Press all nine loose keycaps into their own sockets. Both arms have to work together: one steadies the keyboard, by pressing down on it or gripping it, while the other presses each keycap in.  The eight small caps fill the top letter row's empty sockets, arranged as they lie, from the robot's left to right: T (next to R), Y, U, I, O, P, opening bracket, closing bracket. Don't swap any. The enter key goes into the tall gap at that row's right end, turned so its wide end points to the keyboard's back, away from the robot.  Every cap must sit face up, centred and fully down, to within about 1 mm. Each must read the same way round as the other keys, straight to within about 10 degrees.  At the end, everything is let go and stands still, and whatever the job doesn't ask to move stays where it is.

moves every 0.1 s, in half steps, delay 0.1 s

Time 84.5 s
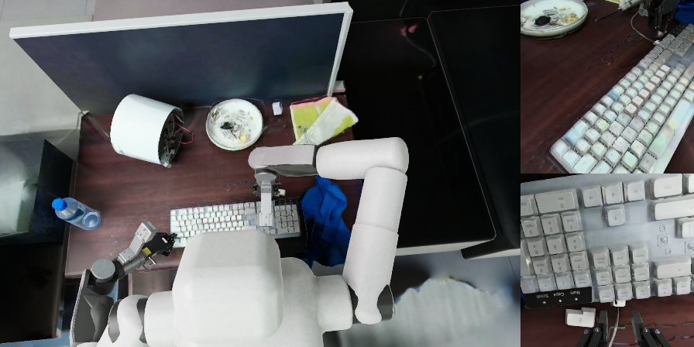C570 R493791340501600500400501505026e558680325 L420792308553565554571500429000e393722196

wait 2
R500512500
R500524500
R501528497
R499524498
R499518498
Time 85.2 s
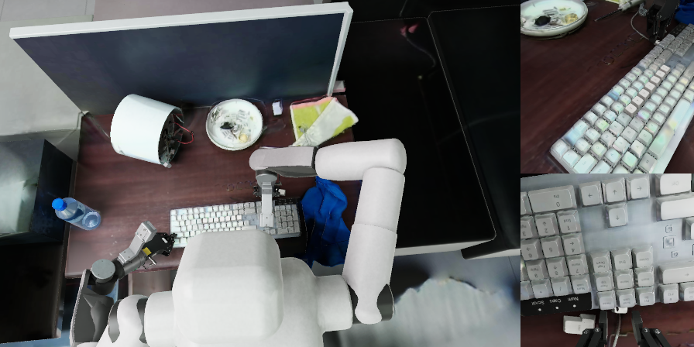C570 R493796341500600500400500505026e557682325 L420792308553565554571500429000e393722196

R498514496
R498508496
R497504499
R498502501500500500485
R497502499501500502485
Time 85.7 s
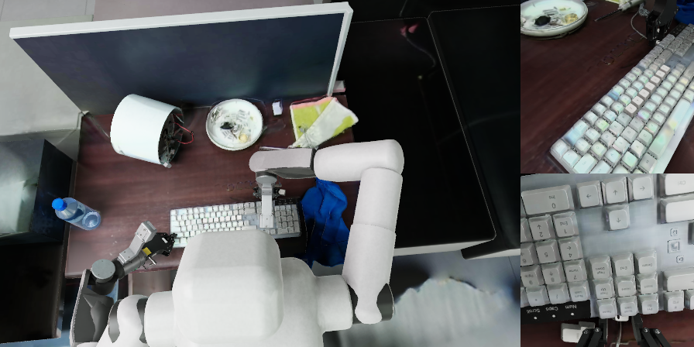C570 R494798340500600500400500506026e556684325 L420792308553565554571500429000e393722196

R497502499500500500490
R501502497500500500495
R500500500500500500495e504508498
R500498504500500500495
R498486505500500500505
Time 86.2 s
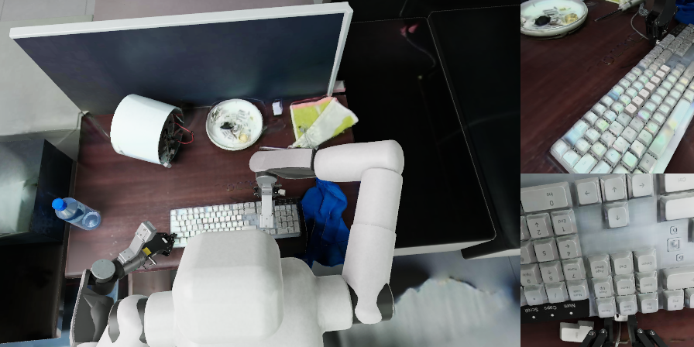C570 R493798341500600500400500506015e557684325 L420792308553565554571500429000e393722196

R499472507
R495456504
R496450500
R491462495501516502500
R490478491500532500500
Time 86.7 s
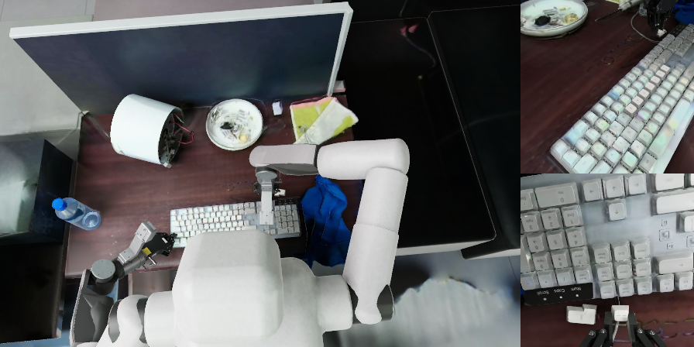C570 R493791341500600500400500508015e559681325 L420792308553565554571500429000e393722196

R487492484498536501500
R481496482499536503500
R482498477500536500500
R481498475500536500500
R477500471498536501500
